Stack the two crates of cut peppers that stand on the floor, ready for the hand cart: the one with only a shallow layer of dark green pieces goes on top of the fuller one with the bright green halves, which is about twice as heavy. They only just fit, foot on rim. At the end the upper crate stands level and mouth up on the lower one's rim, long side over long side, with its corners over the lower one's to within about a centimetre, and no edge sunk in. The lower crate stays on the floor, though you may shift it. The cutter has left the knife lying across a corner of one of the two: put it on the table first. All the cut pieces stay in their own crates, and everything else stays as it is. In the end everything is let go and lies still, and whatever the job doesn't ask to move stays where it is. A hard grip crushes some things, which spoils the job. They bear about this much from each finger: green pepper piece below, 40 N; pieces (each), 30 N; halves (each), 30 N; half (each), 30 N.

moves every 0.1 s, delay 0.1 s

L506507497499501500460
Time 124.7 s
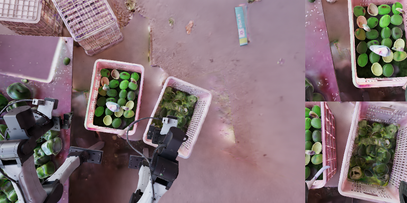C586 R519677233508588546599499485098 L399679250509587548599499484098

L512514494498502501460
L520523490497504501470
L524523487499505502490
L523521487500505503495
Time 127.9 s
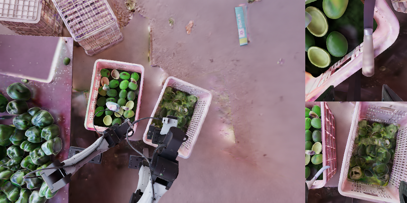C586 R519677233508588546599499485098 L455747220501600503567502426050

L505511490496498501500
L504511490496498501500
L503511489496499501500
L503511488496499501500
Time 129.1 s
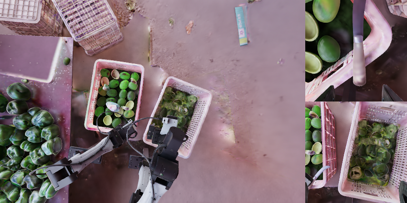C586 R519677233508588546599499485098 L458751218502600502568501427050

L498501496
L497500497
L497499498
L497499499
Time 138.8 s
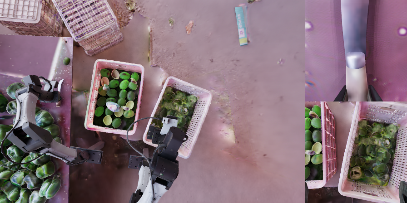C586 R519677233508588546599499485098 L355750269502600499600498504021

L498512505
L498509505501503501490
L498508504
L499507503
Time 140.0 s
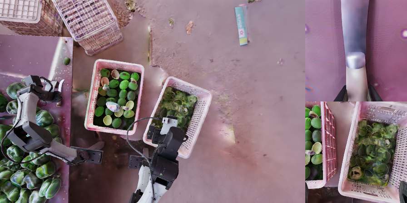C586 R519677233508588546599499485089 L354751270502600499600498503024

R515515498501501500478 L500490503500502500529
R519519498 L500476502
R519517499504500499500 L508463501
R517512501506498498500 L516452501
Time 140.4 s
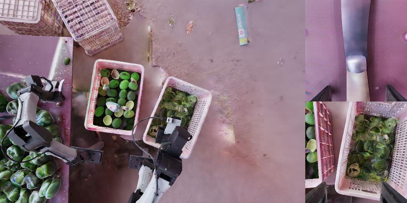C586 R524684231508590542598499482058 L354752270502600498600498503057

R512505503507498498500 L518453500
R512505503507498498500 L529455499503501501500
R514508502507498498500 L540460500504501502500
R512507501506498499500 L539468499503500501500
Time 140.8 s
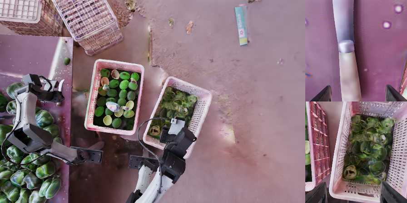C586 R529689231509589544598499481058 L358745269502600498600498501057

R512508501506498499500 L543477496503500500500
R513508503507498498500 L543484495504500500500
R511507502506498498500 L537486495504499500500
R512507502506499498500 L539483502508500500500
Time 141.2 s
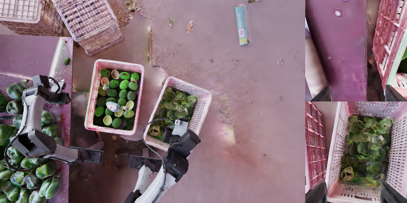C586 R534694230510589545598499480058 L371742265502600496600498499057

R514507503507499498500 L540483507511500500500
R512506502506499498500 L535484506511500500500
R513508501506499498500 L539484507512500500500
R514508503507499498500 L541484508513500499500
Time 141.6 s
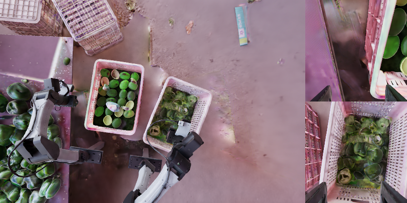C586 R539699229511588547598499478058 L382742263502600500600498497057

R512508502506499498500 L537485508512500499500
R513508502506499498500 L540484509513501498500
R515509503506499498500 L542485509513501498500
R513508503506499498500 L537485507512500498500
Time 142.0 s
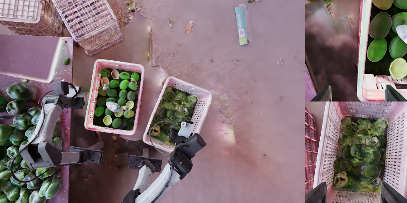C586 R543703228513587548597499477058 L392743262502600505600498494057

R514510503506499499500 L540485507513501498500
R515513504506499499500 L542485508514500497500
R513512503505499499500 L537485507513501497500
R514514503504499499500 L540485508514501497500
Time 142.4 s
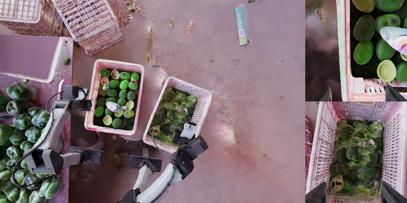C586 R547706227515585551597498475058 L403743260503599510600498491057

R516515504504499499500 L542485509515501497500
R515513504504499500500 L538485508513500497500
R515515503504499500500 L540484509514501497500
R516516503505499499500 L540484509515500497500
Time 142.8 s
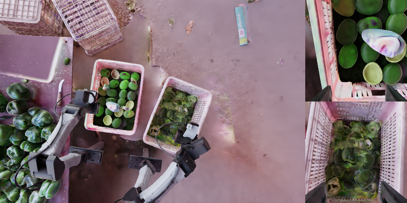C586 R552711227516584552596498473058 L415744259506599516599496487057

R513514503505499499500 L535485508514500498500
R515515503505499500500 L539484508515501498500
R516514504505499499500 L539483510516500498500
R514513503505499499500 L534483510515499498500
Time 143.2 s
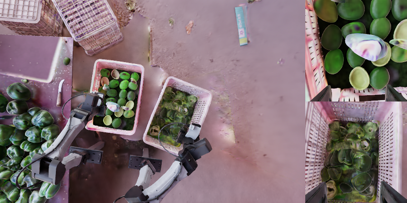C586 R556716226517583553596498472058 L426745257509597522598495483057

R514515503504499500500 L537483510516499498500
R516515503505499499500 L539482511517499497500
R514513503505499499500 L534482510516499498500
R514516502505500499500 L538482510516500497500
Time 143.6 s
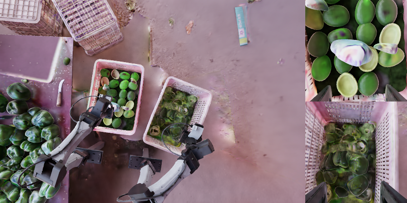C586 R561720226518582554596498470058 L437745255510595528598496479057

R515516503505500499500 L540482511517499497500
R514514503504499500500 L536483510516499497500
R515515502504499500500 L539485509515500496500
R516515502505499499500 L540488509515499497500
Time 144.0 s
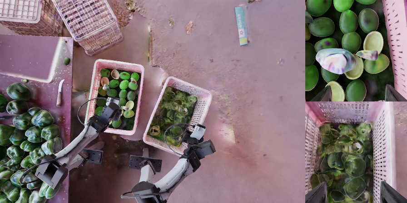C586 R566726225520581555595499469058 L449744255514592538597496474057

R513513502505499499500 L535489509513499497500
R513516502505499499500 L540490507513499497500
R514516502505499499500 L543487510514499496500
R512514502504499500500 L539485511514499496500
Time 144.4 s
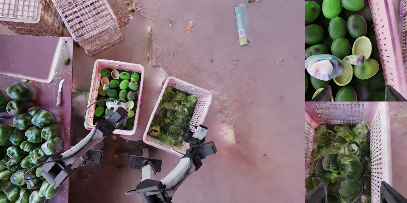C586 R570730224521580557595498467058 L457746253515590542596498471057

R513516501504500500500 L546482512515500495500
R514517502504499499500 L550478515516499493500
R512515502504499499500 L547477515515499493500
R513517501504499500500 L550478513515499493500
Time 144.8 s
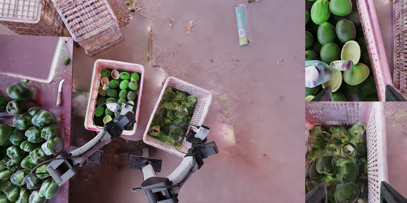C586 R575736224522579557594498466058 L469748251517587547594500467057

R514517501504499499500 L551478512515499493500
R512515501504499500500 L546478512514498493500
R513516501504499499500 L549478510514499493500
R514516502505499499500 L551478510514498493500
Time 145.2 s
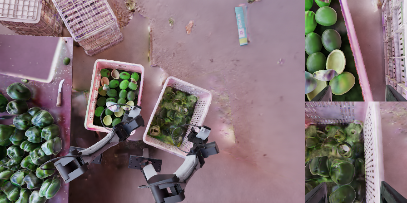C586 R579741223523578558594499465058 L479748250519584551594501465057

R512514502505499499500 L547479510513498493500
R513515502504499499500 L549483508512499493500
R515515502504499499500 L549486508512499493500
R513513502504499499500 L545485509511498493500
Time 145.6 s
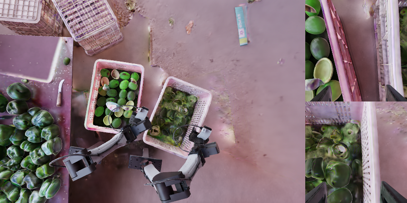C586 R582746222524577559593499464058 L489749250520581556593502463057

R516514502504499499500 L545492508511498493500
R519511503504498497500 L544496509511498493500
R518509504504498497500 L540497510510498493500
R520511504504498497500 L535499510509498493500
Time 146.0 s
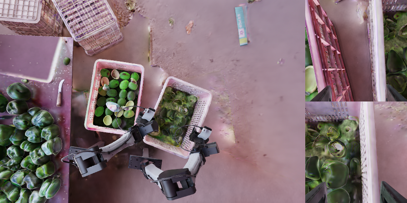C586 R585753221523578558593501463058 L499754250521578558592504461057

R520510504504498497500 L531497510508498493500
R519508504504498497500 L528492511508497492500
R515505504504498498500 L526493510508497492500
R512502505504498498500 L523492509508498493500
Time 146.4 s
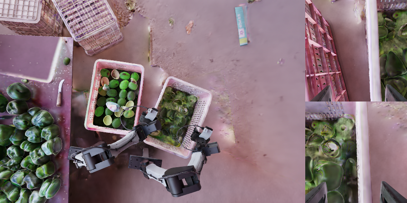C586 R589758221523578559593500463058 L503760251521578559592504462057

R511500505504498498500 L523492509508498493500
R509500504504498498500 L522490508507498493500
R508501503504498498500 L522489508507498493500
R509501504504498498500 L522488508507498493500
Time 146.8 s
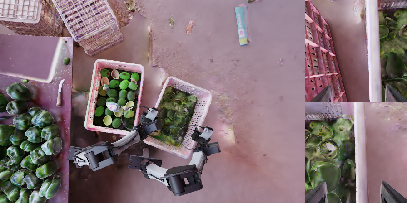C586 R591759221524577559593500463058 L503764252521578559592504462057

R508501504503498499500 L522489508507498493500
R508501504503499499500 L522489508507498493500
R507499504503499499500 L521487508507498493500
R506499503503499499500 L520484507507498493500
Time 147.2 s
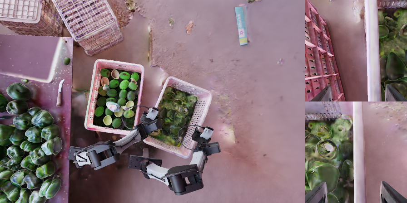C586 R591760221524577559593499463058 L504766252521578559592504462057

R506499503503499499500 L520482507507498493500
R506499503503499499500 L519481507507498493500
R505499503503499500500 L519481507507498494500
R505499503503499500500 L518482506507498494500
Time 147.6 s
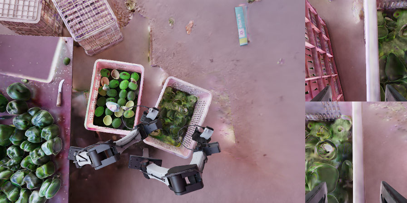C586 R592760221524576560593499463058 L505766252522577560592503462057

R504498502 L516484505506499495500
R502498502 L509491503504499496500
R501498502 L503496502
L500499502
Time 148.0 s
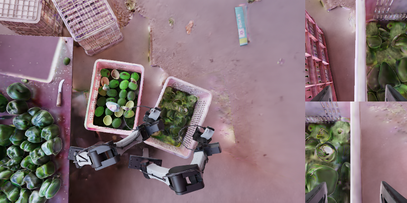C586 R593760221524575561593500464058 L509762254525573564593501463057

hold
hold
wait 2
R501513502 L502512503
R503523505500500499500 L504522506
